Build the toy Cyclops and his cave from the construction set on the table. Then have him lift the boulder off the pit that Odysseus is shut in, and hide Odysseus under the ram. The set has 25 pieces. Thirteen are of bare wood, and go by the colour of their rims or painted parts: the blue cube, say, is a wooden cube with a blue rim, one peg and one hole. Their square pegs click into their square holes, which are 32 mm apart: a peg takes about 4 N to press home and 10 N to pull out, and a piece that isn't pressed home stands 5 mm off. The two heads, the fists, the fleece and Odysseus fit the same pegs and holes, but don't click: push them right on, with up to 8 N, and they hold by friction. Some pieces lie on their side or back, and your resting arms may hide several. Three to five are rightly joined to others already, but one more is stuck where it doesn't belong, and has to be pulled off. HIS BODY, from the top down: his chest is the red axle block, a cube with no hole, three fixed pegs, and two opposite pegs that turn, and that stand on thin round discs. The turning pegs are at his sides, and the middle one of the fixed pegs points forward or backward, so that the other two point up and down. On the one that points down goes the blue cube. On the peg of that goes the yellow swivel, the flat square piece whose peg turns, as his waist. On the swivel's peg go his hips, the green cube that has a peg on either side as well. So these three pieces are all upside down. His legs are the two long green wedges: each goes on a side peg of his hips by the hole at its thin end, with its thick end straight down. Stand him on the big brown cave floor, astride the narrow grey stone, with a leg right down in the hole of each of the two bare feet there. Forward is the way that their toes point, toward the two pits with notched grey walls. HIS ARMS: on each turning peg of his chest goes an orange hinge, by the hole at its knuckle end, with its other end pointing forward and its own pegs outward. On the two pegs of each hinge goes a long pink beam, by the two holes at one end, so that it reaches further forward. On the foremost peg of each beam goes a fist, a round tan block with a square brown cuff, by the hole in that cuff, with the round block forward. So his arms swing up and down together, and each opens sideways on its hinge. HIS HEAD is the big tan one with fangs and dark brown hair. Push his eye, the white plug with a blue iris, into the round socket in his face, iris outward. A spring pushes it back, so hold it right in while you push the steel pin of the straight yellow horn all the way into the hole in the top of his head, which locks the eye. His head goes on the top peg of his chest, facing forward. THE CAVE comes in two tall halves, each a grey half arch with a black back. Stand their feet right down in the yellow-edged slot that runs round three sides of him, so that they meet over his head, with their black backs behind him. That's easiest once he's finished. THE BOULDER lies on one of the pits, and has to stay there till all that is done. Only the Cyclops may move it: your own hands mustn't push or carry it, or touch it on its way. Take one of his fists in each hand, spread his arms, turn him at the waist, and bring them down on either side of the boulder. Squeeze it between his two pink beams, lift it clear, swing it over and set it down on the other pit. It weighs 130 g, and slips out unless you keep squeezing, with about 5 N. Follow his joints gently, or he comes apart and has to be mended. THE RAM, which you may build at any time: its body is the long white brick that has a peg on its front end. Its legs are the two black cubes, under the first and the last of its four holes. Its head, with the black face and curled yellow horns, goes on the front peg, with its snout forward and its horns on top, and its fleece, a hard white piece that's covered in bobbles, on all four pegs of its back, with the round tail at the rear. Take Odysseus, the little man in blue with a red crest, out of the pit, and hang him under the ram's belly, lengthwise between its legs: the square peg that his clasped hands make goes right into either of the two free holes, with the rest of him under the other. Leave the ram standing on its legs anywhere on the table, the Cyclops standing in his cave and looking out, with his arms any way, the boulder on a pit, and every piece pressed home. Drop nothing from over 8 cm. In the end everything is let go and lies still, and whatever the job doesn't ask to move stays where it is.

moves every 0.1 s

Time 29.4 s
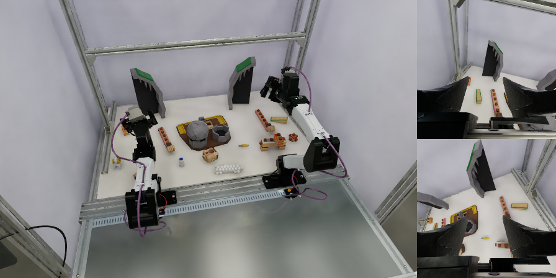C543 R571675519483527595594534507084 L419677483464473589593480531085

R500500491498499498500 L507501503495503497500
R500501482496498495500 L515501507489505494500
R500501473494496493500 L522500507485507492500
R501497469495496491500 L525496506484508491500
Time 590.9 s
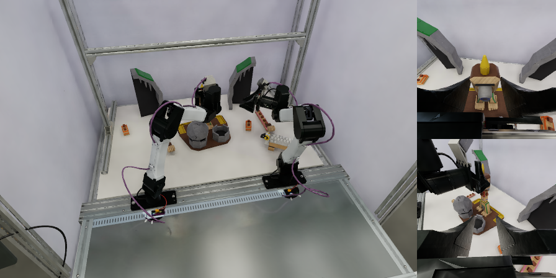C543 R540689519408496538538500593049 L489689540465501594594500535072

L498497500
L499497500
L500497500
L500497499
L500497499
L500497500
L500497500
L500497499
L500497499
L500497500
L500497499
L500497499
L500500500500499500490
L501503501
L501506501499499501490
L502508502
L502510502498499502490
L502510502
L502510502
L501510502
L502510502
L502509502
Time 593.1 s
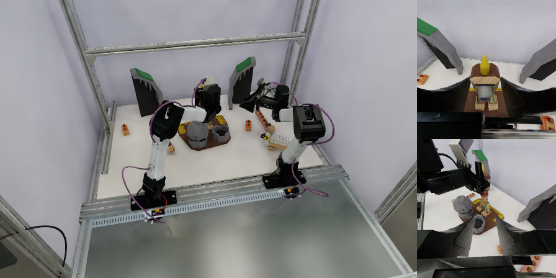C543 R540689519408496538538500593049 L489690540465501594594500535072

L501509502
L501509502
L502509502
L501509502
L501509502
L501509501
L501509501
L501509502
L501509502
L500524499494499505490
L498539497489499509490
L497540497489499509490
L496554495485499512490
L494564493482498515490
L493565492481498516490
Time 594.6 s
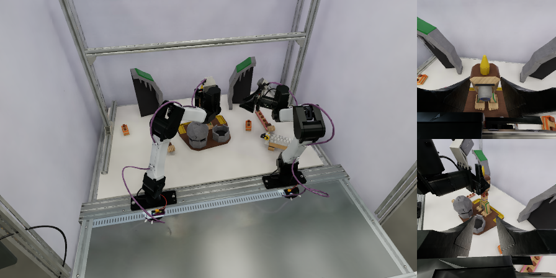C543 R540689519408496538538500593049 L489691540465501594594500535072

L492579490477498519490
L492575490477498519490
L492574490477498519490
L492574491477498519490
L492574490477498519490
L492574491477498519490
L492574490477498519490
L492574490477498519490
L492574491477498519490
L492574491477498519490
L492574490477498519490
L492574490477498519490
L492574490477498519490
L492574491477498519490
L500500500500500500490
hold
L500503500
L499504499
L499505499
L499504499
L499505499
L499505499
L499504500
L499504500499502501490
L499504500499505501490
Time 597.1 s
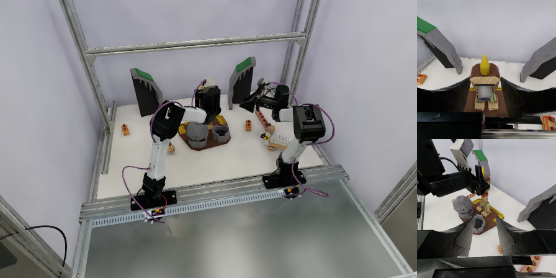C543 R540689519408496538538500593049 L489692540466501594594500534072

L499504500499507501490
L500504499498509501490
L500505500498510501490
L500505500498510502490
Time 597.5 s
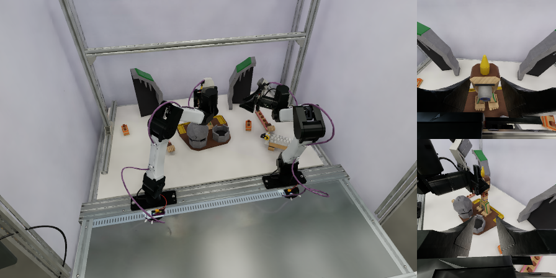C543 R540689519408496538538500593049 L489692540473501596596500527072

L500505500498510501490
L500505500498510502490
L500505500498507501490
L500505499498505501490
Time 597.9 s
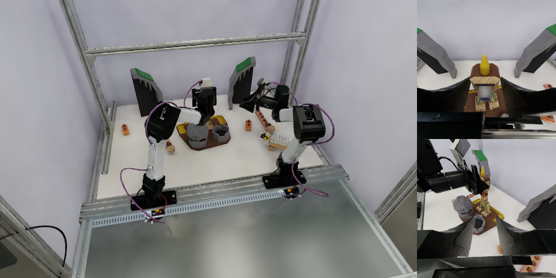C543 R540689519408496538538500593049 L489692540481501598598500519072

L499505499498502501490
L499505499
L499505499
L499505499
L499505499
L499505499
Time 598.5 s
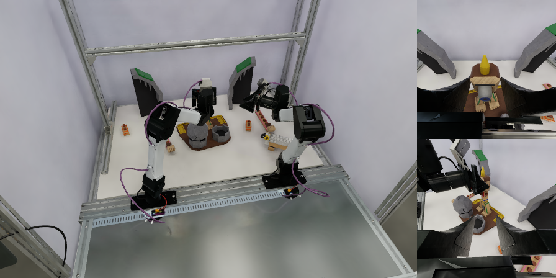C543 R540689519408496538538500593049 L489692540482501598598500518072

L499505499
L499505499
L499505499
L499505499
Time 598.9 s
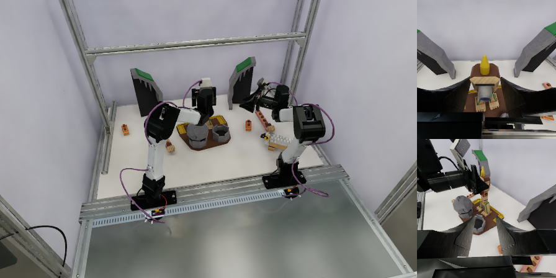C543 R540689519408496538538500593049 L490692540483501599599500517072

L499504499
L499504499498500501514
L499504499498500501512
L499504499498500501512
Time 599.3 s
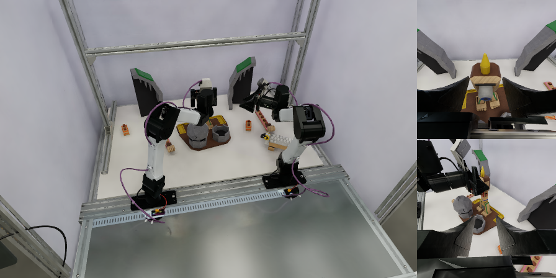C543 R540689519408496538538500593049 L489692540483502599599501517082

hold
L501498500
L502496500
L502496500
L502496500
L502496500
L502496500
L502496500
L502495500
L502495500
L502495500
L502495500
L502495500
L502496500
L502496500
L502496500
L502496500
R504504507497503498510 L505493490
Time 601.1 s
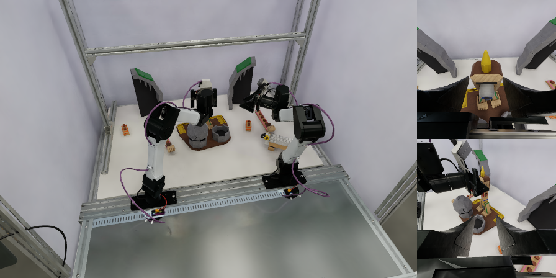C543 R540689519408496538538500593049 L489694540483504598599502517083

R508508513495506496510 L508490479
R512512519492509494507 L509488470
R515513524491511492500 L510489465499500500500
R516515526490512491500 L507493465497499501477
